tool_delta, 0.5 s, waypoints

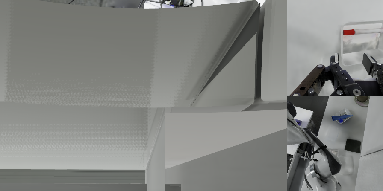R -46 1254 106, 29 96 3, 95 -29 12, 48. Camera 1371, 0 97 22, 100 0 0

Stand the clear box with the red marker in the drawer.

R499490506500502497499
